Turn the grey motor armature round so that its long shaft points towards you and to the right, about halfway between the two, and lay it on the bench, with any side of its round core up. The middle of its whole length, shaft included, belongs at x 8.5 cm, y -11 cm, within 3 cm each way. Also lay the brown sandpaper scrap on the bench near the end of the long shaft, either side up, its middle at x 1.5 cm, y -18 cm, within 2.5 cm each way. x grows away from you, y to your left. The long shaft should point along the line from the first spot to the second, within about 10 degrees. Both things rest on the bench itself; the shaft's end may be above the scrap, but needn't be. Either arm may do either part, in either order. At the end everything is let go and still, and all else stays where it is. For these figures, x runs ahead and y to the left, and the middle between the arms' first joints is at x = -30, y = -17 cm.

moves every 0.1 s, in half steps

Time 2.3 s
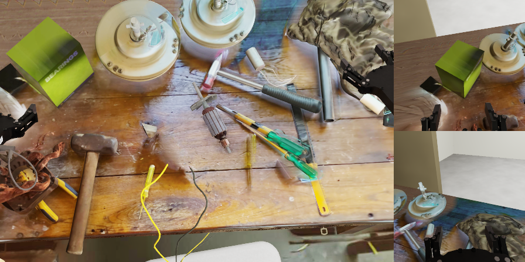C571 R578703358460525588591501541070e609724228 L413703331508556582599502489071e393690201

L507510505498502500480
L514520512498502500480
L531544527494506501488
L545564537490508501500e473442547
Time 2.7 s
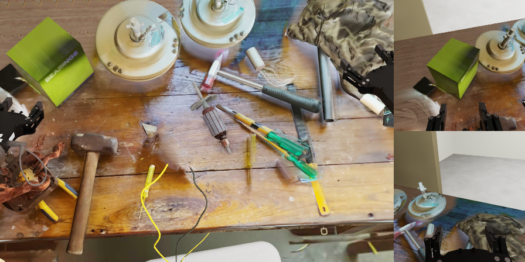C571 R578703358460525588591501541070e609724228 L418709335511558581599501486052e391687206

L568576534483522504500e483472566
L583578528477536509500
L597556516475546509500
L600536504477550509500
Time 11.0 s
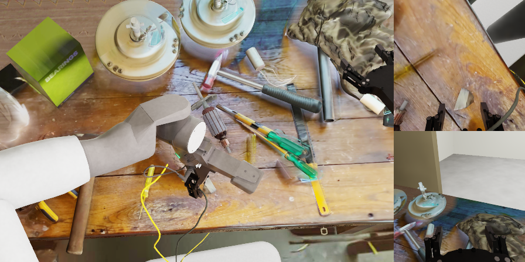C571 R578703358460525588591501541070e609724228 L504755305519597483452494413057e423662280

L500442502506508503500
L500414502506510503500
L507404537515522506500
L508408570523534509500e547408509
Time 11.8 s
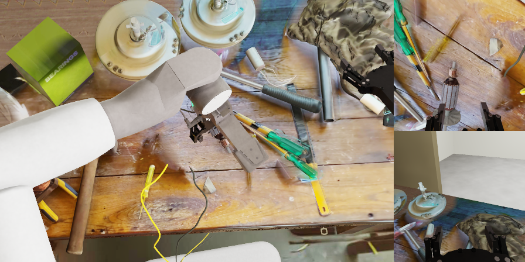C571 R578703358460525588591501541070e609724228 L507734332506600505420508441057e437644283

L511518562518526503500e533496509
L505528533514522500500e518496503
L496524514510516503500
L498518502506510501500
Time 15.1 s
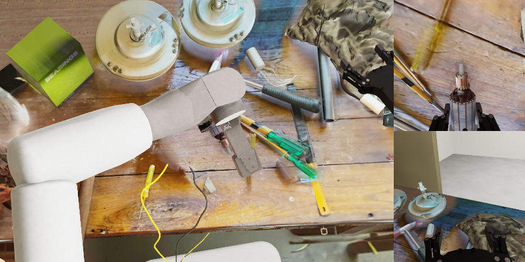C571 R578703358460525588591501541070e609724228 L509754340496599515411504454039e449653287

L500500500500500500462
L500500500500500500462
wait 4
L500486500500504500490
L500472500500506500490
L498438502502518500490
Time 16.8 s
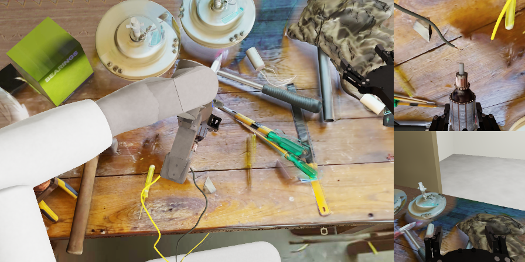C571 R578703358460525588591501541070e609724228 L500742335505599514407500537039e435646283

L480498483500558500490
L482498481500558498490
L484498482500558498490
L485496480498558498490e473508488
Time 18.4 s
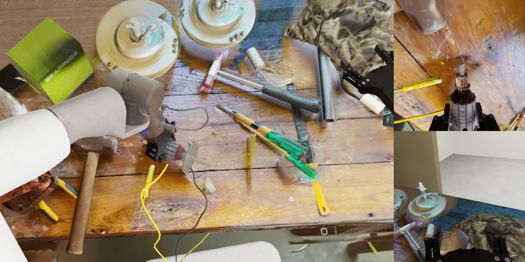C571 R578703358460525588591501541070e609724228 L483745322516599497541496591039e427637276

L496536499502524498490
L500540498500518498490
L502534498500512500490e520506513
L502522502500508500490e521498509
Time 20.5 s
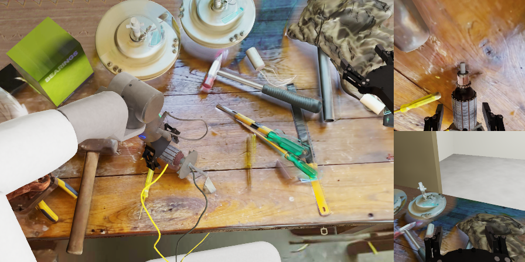C571 R578703358460525588591501541070e609724228 L482752321516599495555495584062e430639278

L493436503
L497416508
L497404506
L499422506
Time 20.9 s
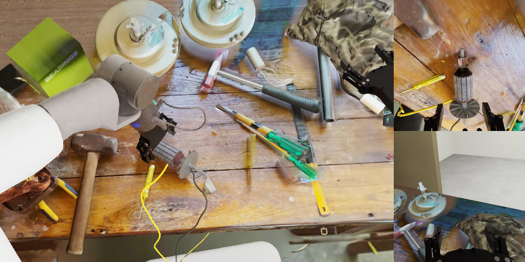C571 R578703358460525588591501541070e609724228 L481736321516599495555495584062e427631274

L501446506
L502476502
L502490502
hold
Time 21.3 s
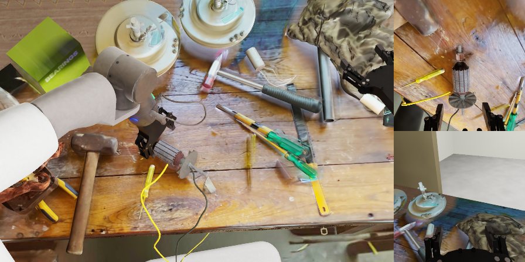C571 R578703358460525588591501541070e609724228 L481731322516599496555495584062e427628272

hold
hold
hold
hold
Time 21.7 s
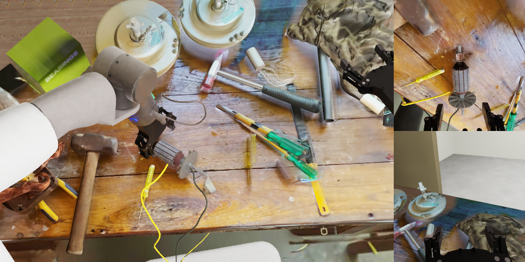C571 R578703358460525588591501541070e609724228 L481731322516599496555495584062e427628272

hold
hold
hold
hold
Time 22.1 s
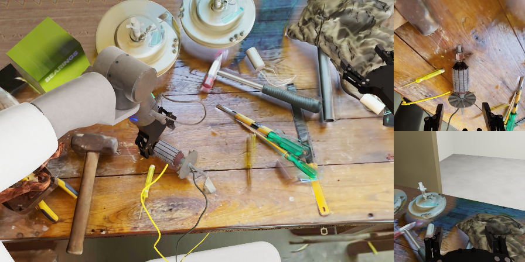C571 R578703358460525588591501541070e609724228 L481731322516599496555495584063e427628272

hold
hold
hold
hold
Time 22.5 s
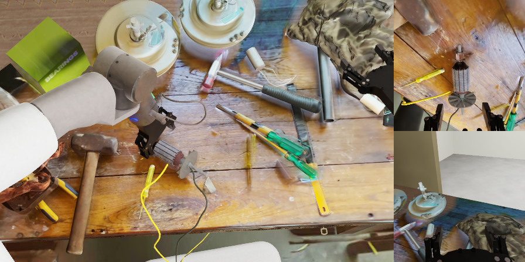C571 R578703358460525588591501541070e609724228 L481731322516599496555495584063e427628272

done
